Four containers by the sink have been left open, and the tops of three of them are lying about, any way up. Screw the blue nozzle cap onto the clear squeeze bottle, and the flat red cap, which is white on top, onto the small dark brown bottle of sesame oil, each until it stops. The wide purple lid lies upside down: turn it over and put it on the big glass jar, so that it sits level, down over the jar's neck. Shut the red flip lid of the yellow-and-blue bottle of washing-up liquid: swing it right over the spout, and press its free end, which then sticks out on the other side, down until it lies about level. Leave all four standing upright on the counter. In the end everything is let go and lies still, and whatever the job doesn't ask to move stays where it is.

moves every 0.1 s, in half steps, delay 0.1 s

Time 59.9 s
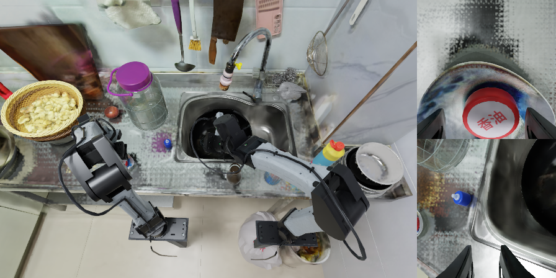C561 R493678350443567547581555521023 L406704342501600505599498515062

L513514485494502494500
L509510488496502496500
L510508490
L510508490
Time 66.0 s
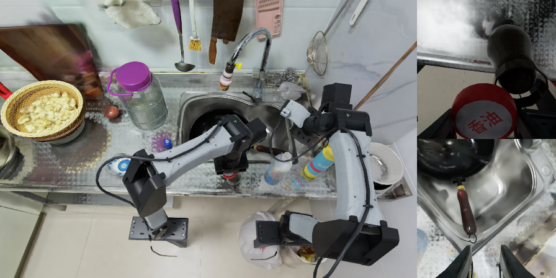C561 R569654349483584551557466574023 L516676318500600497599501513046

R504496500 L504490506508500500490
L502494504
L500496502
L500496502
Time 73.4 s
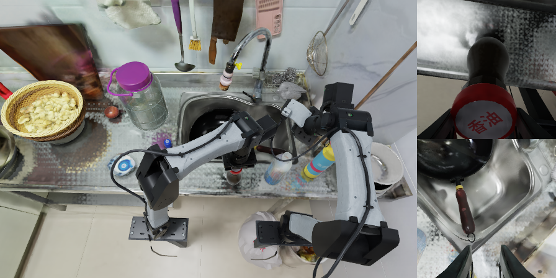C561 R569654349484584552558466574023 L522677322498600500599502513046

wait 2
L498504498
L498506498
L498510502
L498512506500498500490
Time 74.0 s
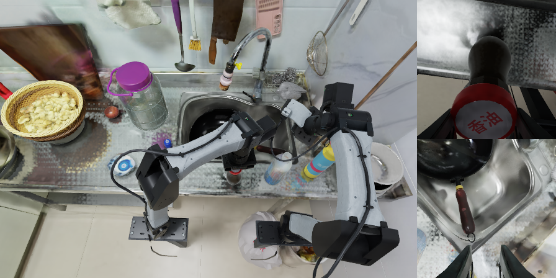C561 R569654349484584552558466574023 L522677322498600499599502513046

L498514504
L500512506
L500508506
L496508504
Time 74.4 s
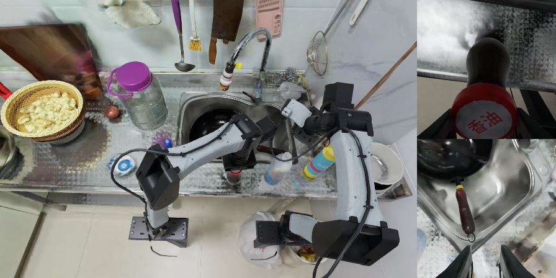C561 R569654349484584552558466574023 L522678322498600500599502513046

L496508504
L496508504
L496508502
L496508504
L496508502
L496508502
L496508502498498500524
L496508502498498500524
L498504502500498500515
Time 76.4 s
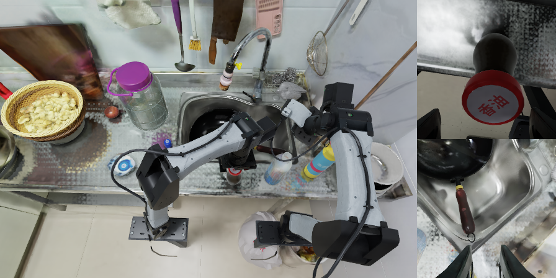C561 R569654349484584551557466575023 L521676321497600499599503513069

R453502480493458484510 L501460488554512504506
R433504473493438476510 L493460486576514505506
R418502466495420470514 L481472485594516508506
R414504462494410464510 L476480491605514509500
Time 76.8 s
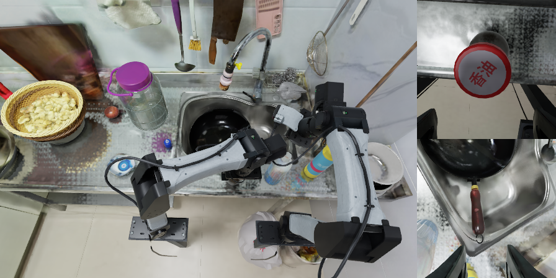C561 R558655343477590538527468591040 L522675312494594533600506499077

R412506458494402462514 L472484499611512509506
R412506458494400462510 L476478505614514503505
R416508458496400462513 L480470509616518497505
R416506460496398462509 L486464505616524491500
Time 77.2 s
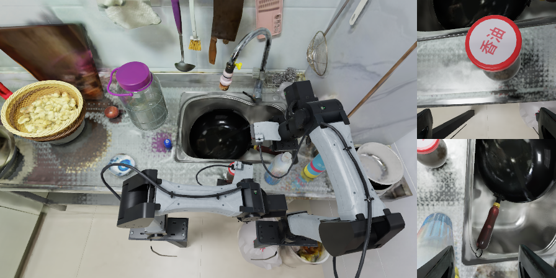C561 R544655335477595522478473594056 L518679307494570571598518491084

R418508458496400464508 L494460502611530485500
R418508460498400466500 L504464498607538481500
R426510461499404468500 L512474499589538478500
R430512463499410470500 L520482497573538475500
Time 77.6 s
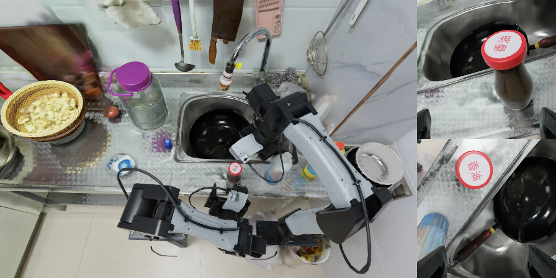C561 R528657327486599506425486565063 L513681306511523597595527482085

R449524470499426474500 L526494505549526472500
R463532476499442478500 L530510509531516469500
R485542485497464482500 L529520517517506473500
R497550488495478484500 L521530523511498483500
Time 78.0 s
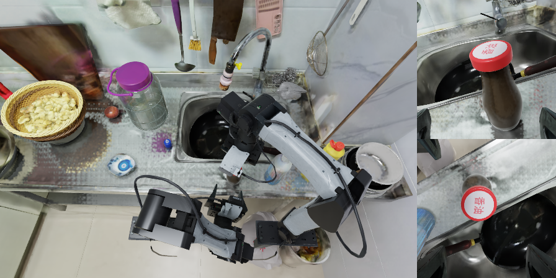C561 R522660323493600502410493543063 L517686306521509597597510478085

R506550490495488486500 L515536529508494494500
R504544492496492490500 L511540530506492500500
R504530492498492492500 L507536528506492506500
R504522492498494492500 L505536528506492510500
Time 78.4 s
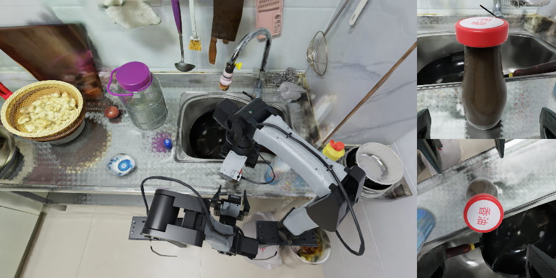C561 R522665322497600499408497540063 L521694310518509598598496482085

R502516494500494494500 L503526522506492510500
R502516494500494494500 L499516518507494514500
R502516494500494494500 L499504514506496508500
R502514492498496494500 L498496510506496506500
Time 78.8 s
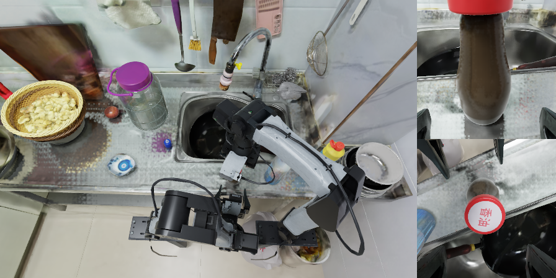C561 R522665322497600499408497540063 L521699311516509598599495484085

R502514494498496494500 L496494510506496510500
R500514494500496494500 L496492508506496508500
R500514494500496494500 L498492508504496506500
R500514494500496494500 L500490508504496502500
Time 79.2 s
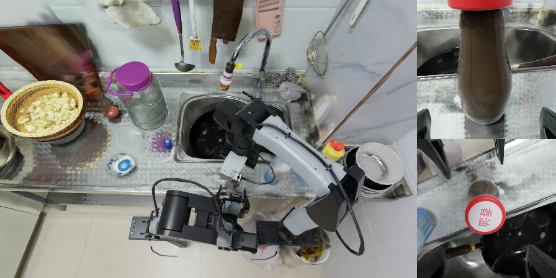C561 R522665322497600500408498540063 L521699312516509598599500484085

R502514494498496494500 L504490508
R502514494498496494500 L506490508504496498500
R502512494 L504490508
R502512494 L504490508
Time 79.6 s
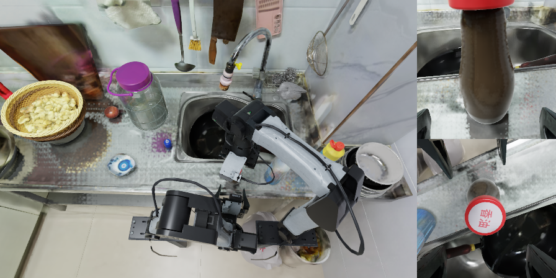C561 R522666322498600499408498539063 L520699312516509598599500484085

R502512494 L504490508
R502512496 L504490508
R502512496 L504490508
R502512496 L506490506
R502510496 L508490502
R502510496 L506492500
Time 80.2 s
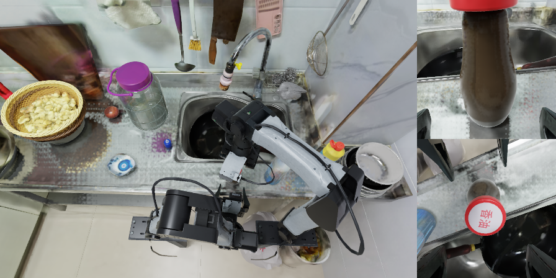C561 R522666322498600499408498539063 L521699313515509599599499485085

R502510496 L504492500
R502510496 L504492500
R502510496 L504492500
R502510496 L504492500
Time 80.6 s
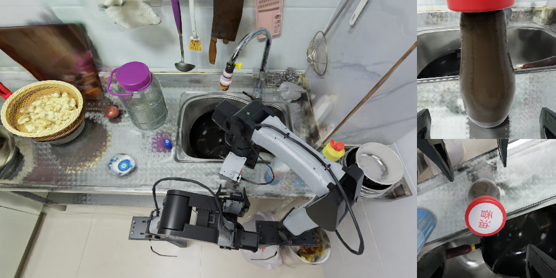C561 R522666322499600499408499539063 L521699313515509599599501485085

R502506498 L504492500
L504492500
L504492500
L502494500
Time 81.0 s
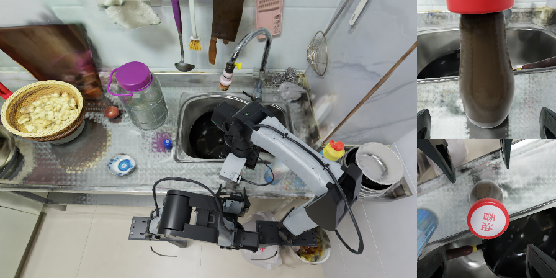C561 R523667322500600499408500538063 L521699313514508599599500485085

hold
hold
hold
hold
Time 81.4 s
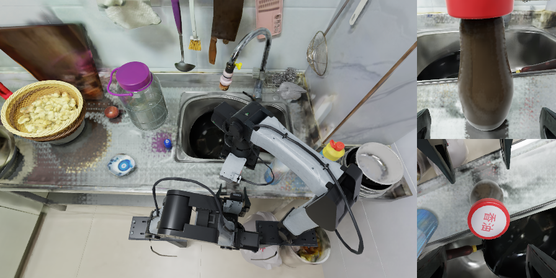C561 R523667322500600498408500538063 L521698313514507599599499486085

R498506500
R498510500
R500520502
R502528504500502500500
R504534504 L500502506
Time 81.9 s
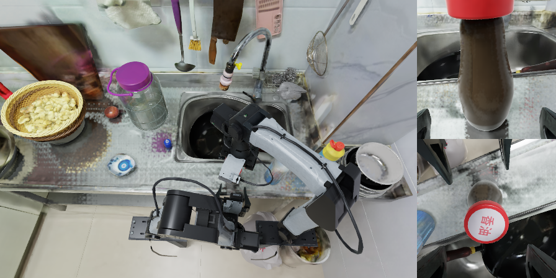C561 R522671322500600499407500538063 L521698313514507599599500486085

R504536502 L503502512
R504534502 L497506524500500508500
R506530502 L488508535503502524500
R506522502 L484512545504504540500
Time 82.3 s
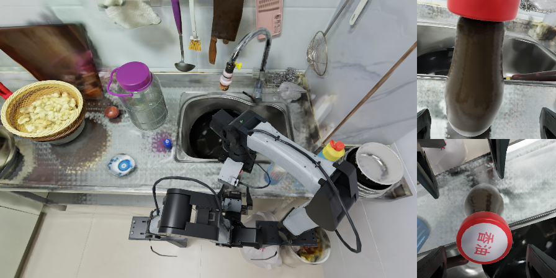C561 R522678322500600498407501538063 L524697316514505599595472488085

R506518502 L484524547505506564500
R504510502 L492530540503510566500
R504506502 L502522534500512550500
R504500502 L505518522500512538495
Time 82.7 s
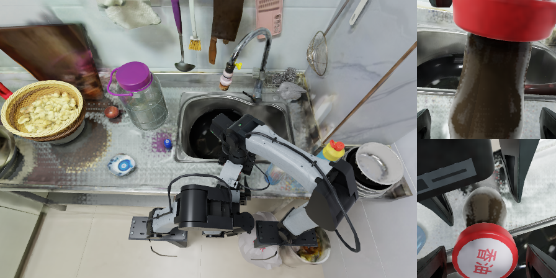C561 R522681322500600498407501538063 L522698323510505599599488491085

R504498502 L507514514499512528495
R504496502 L506510506499512520500
R502494504 L506508502499512514500
R502494504 L504506500498510510500
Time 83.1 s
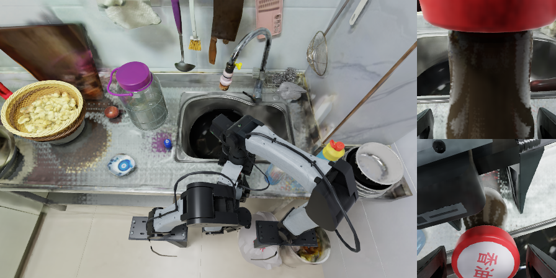C561 R522682322501600498407501538063 L523699325511505599599496489081

R502494504 L504506498496510510500
R502494504 L502506500496508508500
R504494504 L504502500498508504500
R502494502 L504498500498508498500
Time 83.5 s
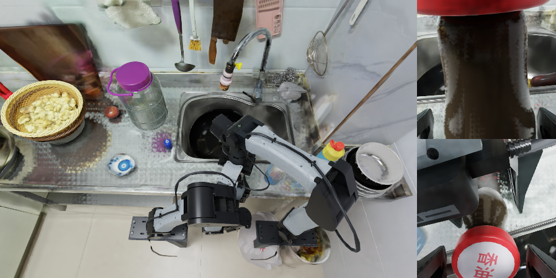C561 R522682322501600498407501538063 L522700325511506599599500489080

R500494502 L504500498498508500500
R500494502 L504502498498508502500
R502494502 L504502498498508502500
R500494502 L504502498498508502500
R500494500 L504502498498508504500
R500494502 L504502498498508504500
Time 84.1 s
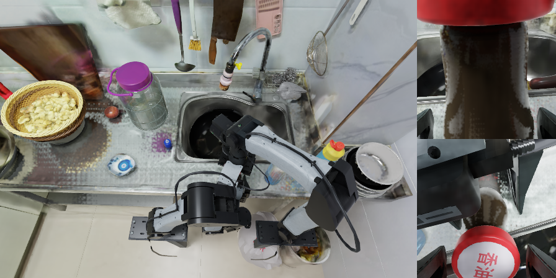C561 R522682322501600498407501538063 L523700325512506599599498488080

R502494502 L502504498498508504500
R502494502 L500502498498506504500
R500494502 L500504500498506504500
R500494502 L500504500498506504500
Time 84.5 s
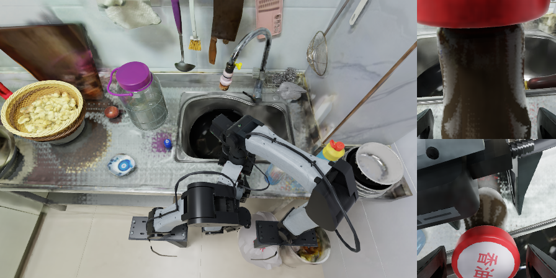C561 R522682322501600498407501538063 L523700325512506599599498488080

R500494502 L500504500498506504500
R500494500 L500504498498506504500
R500494502 L500504498498506504500
R500494502 L500502498498506504500
R500494502 L500502500498506504500
R500494500 L500502498498506504500
R500494502 L500502498498506504500
R500494502 L500502500498504504500
R500494502 L500502500498504502460
R500494502 L500500500498504502460
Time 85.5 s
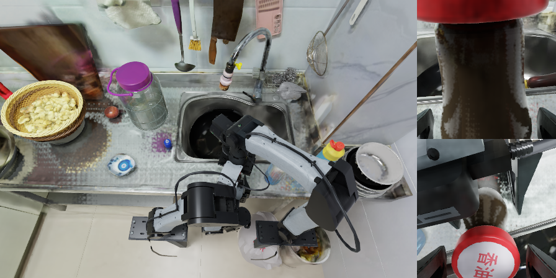C561 R522682322501600498407501538063 L523700325513506599599499487059

R500494500 L500500500498504500476
R500494500 L500500500498504500477
R500494502 L500500500498504502477
L500500498498504502477
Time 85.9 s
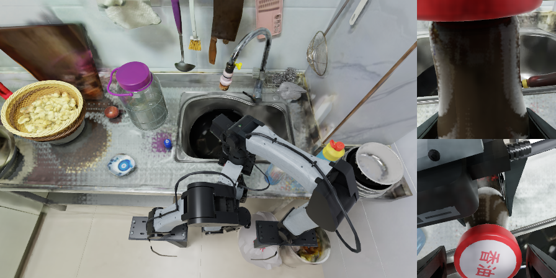C561 R522681322500600498407501538063 L523700325513506599599499487058

hold
hold
hold
hold
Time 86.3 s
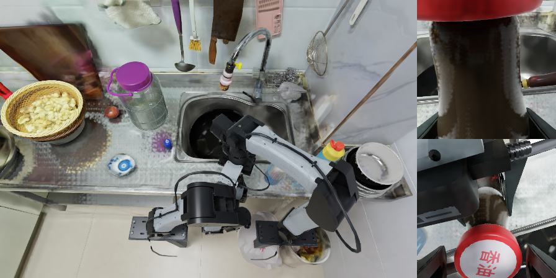C561 R522681322500600498407501538063 L523700325513506599599499487058

hold
hold
hold
hold
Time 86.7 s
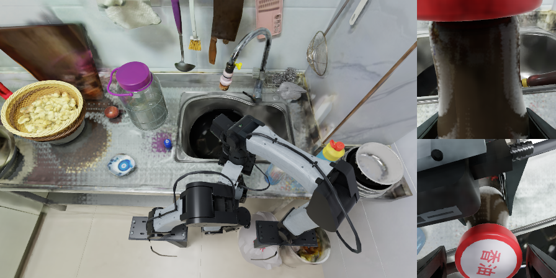C561 R522681322500600498407501538063 L523700325514507599599500486058

hold
hold
hold
R498498502502500502472
R496502502502500502472
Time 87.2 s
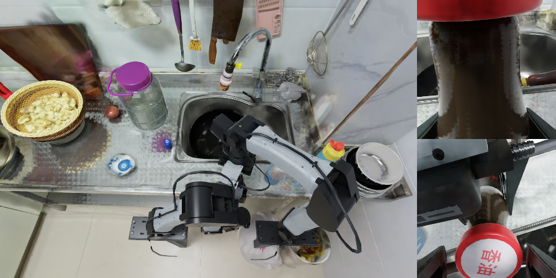C561 R522681322499600499407500538048 L523700325514507599599500486058

R496506500500500500487
R500506498500500500490
R500506498500532500490
R500510498498562500490
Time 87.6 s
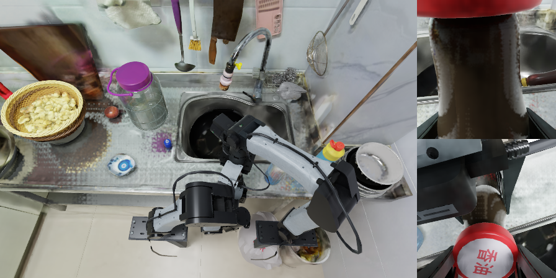C561 R522681323499600499408499540047 L523700325514507599599500486058

R500514498498586500490
R500518498498600500490
R500520498498606500490
R500522498498610500490
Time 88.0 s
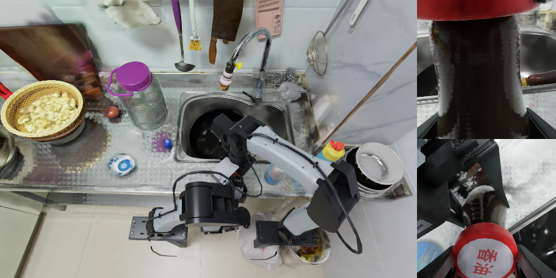C561 R521681322498600500433499574047 L523700325514507599599500486058

R500524498496612498490
R502524498496612498490
R502528498496612498490
R502526498496616498490
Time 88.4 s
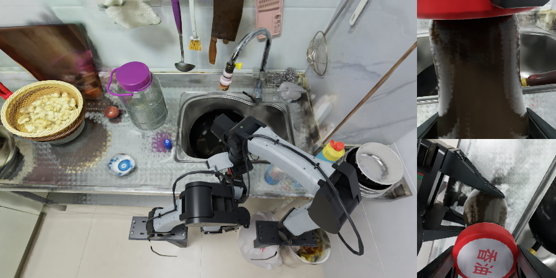C561 R521681323497600501476498597047 L523700325514507599599499486058

R502530496494620498490
R500532496492624498490
R500500500500500500490
R500500500500500500490
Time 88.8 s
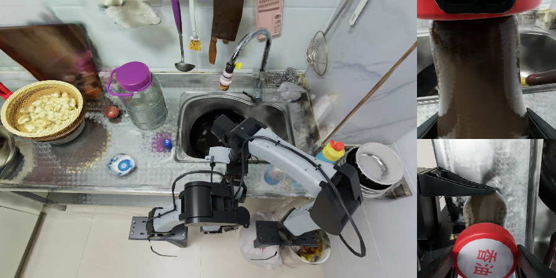C561 R521681323497600503510497599047 L523700325515508599599500485058

hold
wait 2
R498502500500518502490
R498504500498536502490
R498508500498554502490
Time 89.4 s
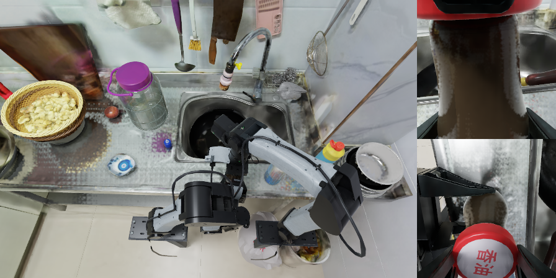C561 R521681323497600503511497599047 L523700325515508599599500485058

R498510500498568504490
R500500500500500500490
R500500500500500500490
hold
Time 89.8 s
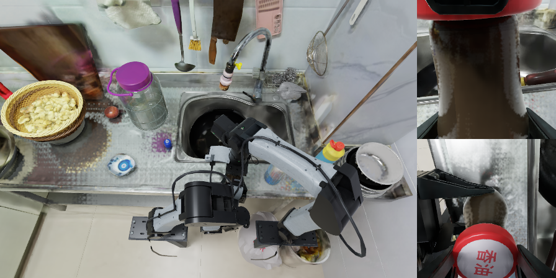C561 R521681323498600503513497599047 L523700325515507599599500485058

hold
hold
hold
R498500500500502500515 L496500502500500500534
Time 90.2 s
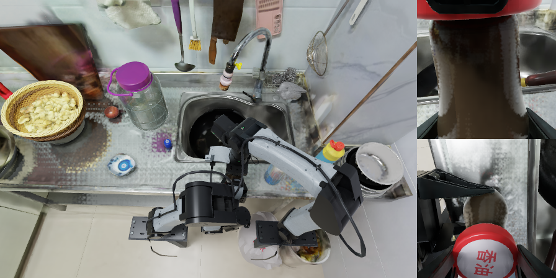C561 R521681323498600503513497599047 L523700325515507599599500485058

R498500500500502500515 L496500502500500500534
R498500500500502500510 L498500500500500500523
hold
L504498498
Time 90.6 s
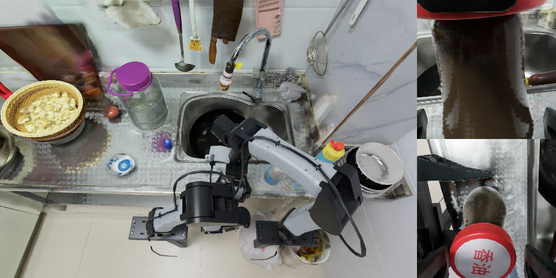C561 R521681323498600503514497599060 L522700326513507599599501487091

L504498498
L504498500
L506498500
L506498500
L506500500
L506498498
L506498498500504496500
L506498498500504496500
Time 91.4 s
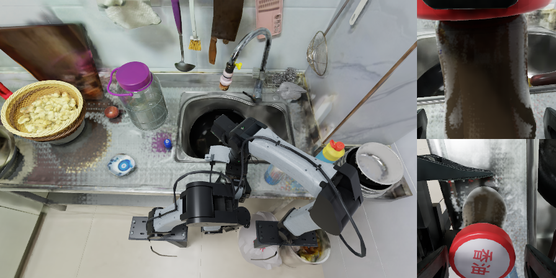C561 R521681323498600504515497599060 L522700326512506599599501487091

L506500500
L506498500
L506496500498504496500
L506496500498504496500
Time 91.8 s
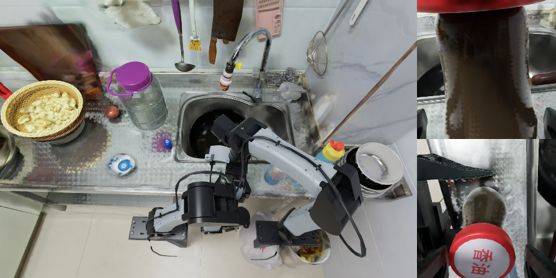C561 R521681323498600504515497599060 L522701326512506599599502488091

L508496498498504494500
L508494498498506492500
L508492500498504492500
L508492500498504492500
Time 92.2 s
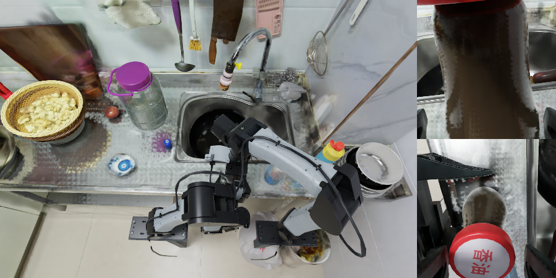C561 R521681323498600504515497599060 L522701326512507599599504488091

L508492498498506490500
L510490498497506488500
L510490500498504490500
L508490500498504490500
L510490500499504488500
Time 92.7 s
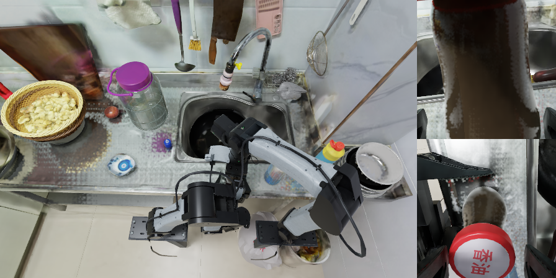C561 R521681323498600504515497599060 L522702326512507599599505488091

L510488498499506488500
L510492498498506490500
L506498498498504496500
L506496500498504496500
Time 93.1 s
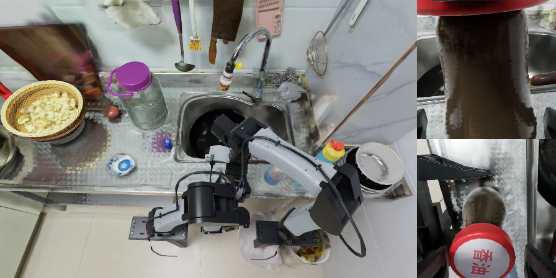C561 R521681323498600504515497599060 L522701326512506599599503488091

L508494500498504494500
L508494500498504492500
L508492498498504490500
L508492498498504490500
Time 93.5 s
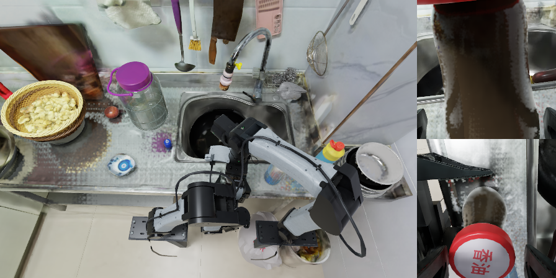C561 R521681323498600504515497599060 L522701326512507599599504488091

L508490500498504490500
L508490500500504490500
L510490500500504490500
L508492500498504492500
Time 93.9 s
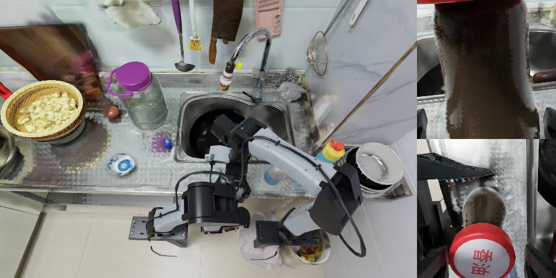C561 R521681323498600504515497599060 L522701326512506599599502488091

L508496500498504494500
L508494498498506492500
L510490498498506490500
L508492498498504490500
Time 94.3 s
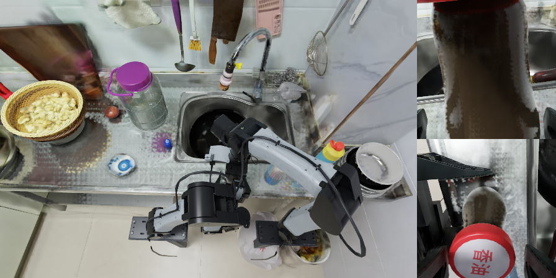C561 R521681323498600504515497599060 L522701326512507599599504488091

R500494500 L510488490498506490500
R502488500 L509482480498506490500
R502470500 L504468460497506486500
R502456498 L503456440497506482500
R480452509500502502500 L502448420491516472500
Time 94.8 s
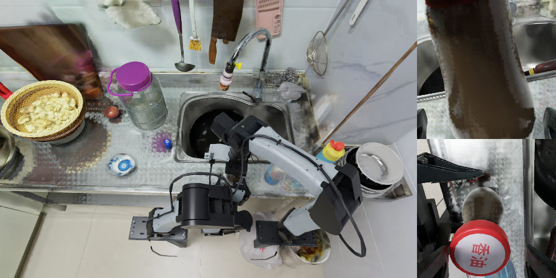C561 R521676323497600504515496599060 L520702321513509599597520485091

R463458516500506504500 L508438410482522455500
R431482535500516508500 L522440399465542443500
R408502544501522512500 L531448393451558438500
R384524553499530514493 L522472403452570464500
